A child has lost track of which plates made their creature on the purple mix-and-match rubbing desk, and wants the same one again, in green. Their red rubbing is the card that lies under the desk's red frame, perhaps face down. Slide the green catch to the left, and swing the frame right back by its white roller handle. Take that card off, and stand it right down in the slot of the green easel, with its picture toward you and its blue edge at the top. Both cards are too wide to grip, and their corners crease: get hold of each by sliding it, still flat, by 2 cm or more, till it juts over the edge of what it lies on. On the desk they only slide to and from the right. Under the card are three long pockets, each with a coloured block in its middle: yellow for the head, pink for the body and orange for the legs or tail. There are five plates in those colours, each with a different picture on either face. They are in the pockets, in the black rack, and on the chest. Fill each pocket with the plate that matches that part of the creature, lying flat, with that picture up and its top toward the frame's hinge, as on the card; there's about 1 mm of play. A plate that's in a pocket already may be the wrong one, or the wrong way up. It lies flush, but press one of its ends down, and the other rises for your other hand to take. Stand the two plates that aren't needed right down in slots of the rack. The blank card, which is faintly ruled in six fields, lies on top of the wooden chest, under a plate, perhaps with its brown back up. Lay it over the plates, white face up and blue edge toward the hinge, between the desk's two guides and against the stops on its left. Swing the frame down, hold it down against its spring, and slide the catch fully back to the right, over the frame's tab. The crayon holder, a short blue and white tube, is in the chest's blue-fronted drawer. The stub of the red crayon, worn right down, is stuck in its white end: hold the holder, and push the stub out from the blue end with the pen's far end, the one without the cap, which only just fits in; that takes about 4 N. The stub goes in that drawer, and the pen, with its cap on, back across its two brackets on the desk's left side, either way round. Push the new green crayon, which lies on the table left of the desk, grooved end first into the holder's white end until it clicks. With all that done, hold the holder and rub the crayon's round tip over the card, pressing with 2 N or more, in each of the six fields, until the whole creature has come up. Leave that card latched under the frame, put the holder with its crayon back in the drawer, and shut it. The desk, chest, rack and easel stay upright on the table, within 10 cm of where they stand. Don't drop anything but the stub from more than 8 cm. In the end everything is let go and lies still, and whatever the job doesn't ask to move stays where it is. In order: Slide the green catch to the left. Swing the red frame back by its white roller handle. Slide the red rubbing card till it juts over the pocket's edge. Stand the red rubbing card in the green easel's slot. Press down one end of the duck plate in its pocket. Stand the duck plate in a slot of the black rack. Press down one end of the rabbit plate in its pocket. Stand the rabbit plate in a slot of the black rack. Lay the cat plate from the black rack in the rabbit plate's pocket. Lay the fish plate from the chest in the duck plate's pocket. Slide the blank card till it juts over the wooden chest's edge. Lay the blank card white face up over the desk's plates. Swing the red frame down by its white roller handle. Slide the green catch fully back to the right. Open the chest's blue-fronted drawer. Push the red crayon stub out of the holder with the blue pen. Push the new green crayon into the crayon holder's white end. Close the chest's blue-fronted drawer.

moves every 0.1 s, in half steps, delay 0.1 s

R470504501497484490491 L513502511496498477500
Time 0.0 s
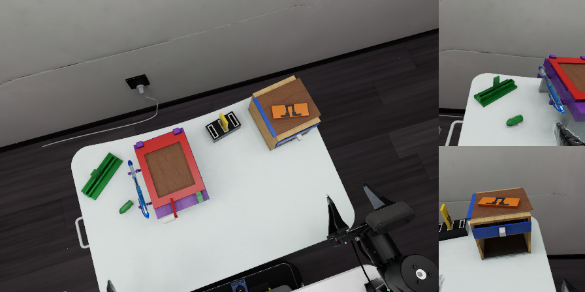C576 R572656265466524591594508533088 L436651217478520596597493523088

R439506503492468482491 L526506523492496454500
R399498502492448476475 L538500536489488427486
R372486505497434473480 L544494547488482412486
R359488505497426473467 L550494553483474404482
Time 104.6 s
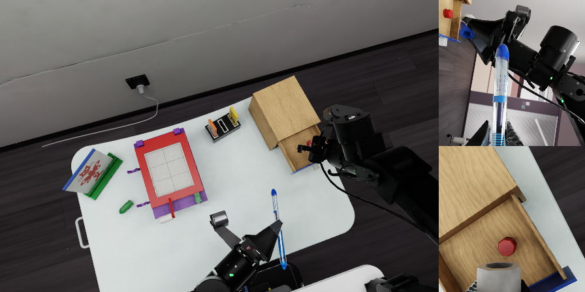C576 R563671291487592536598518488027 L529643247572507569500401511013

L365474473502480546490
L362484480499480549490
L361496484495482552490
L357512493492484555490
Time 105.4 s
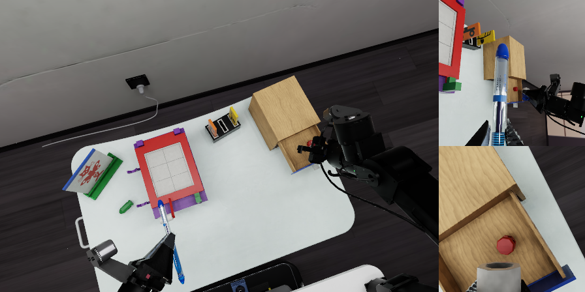C576 R563671291487593535598518488027 L476636244541541582553416515013

L395578569485496550490
L410586581485498546490
L420588587486498542490
L432588585490496537490
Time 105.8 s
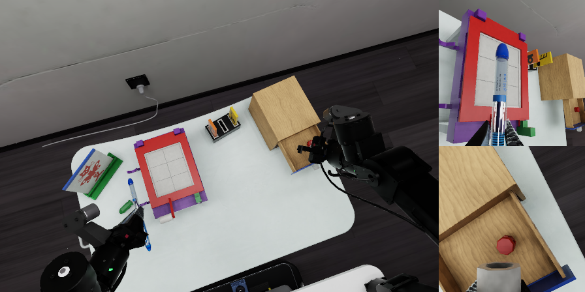C576 R563671291487593535598518488027 L459652257526559576574437523013

L436584580492496533490
L462578556496496522490
L485574535499496515490
L494556517502496507490
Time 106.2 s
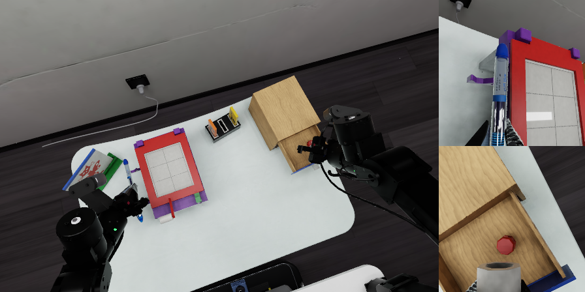C576 R563671291487593536598518488027 L451668268516566573583451527013

L495542509
L491528507
L492526505
L490518503
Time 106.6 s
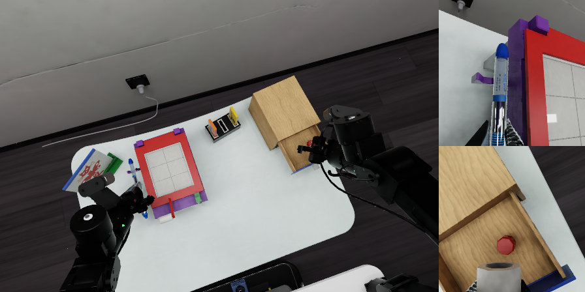C576 R563671291487593536598518488027 L452675270515566574584452526013

L489512502
L491510501497496501514
L491510501497496501512
L491510501497496501510
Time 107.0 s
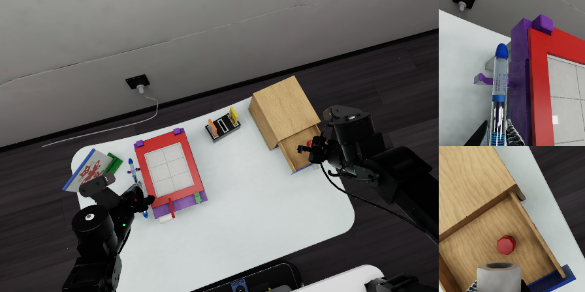C576 R563671291487593536598518488027 L451676270514566574584452526019

L491508501
R477492483492482505490 L490492486
R456482464485464511490 L490476470
R426468442477440521490 L485450443496512511500
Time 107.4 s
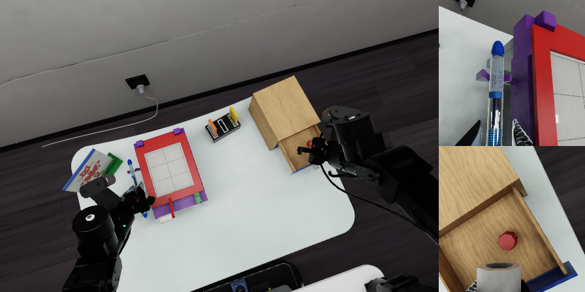C576 R561671289484593532598519492027 L451675269514566574584452527024

R409462425473426526490 L481434425490526520500
R399464415471420532490 L478440417487556536505
R399472411468420535490 L476456416481578546505
R400476409470424540490 L470500431486590548507
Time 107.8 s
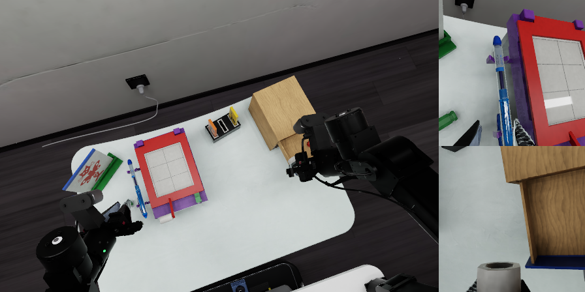C576 R544664277459591504588538529027 L446663257518571568594467510027

R398476408472426545490 L469536446491594541505
R397480406472430551490 L464586470499590532500
R394484407470434557490 L461612490508586524500
R399488411471444560490 L464618506515572516500
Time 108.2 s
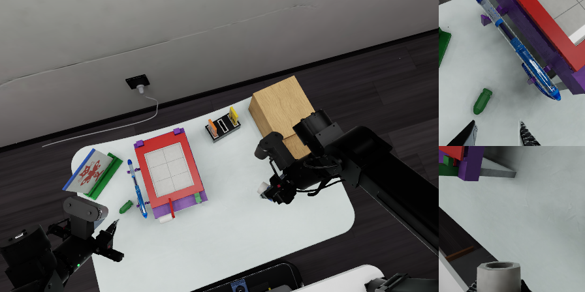C576 R525661260442574466554566552027 L438672249533580550591488460033

R403490417473452560490 L468608518520562510500
R427490438480466548490 L478576519519544505500
R447490459487478536490 L487550512514530503500
R473488481494490521490 L499518508509516499500
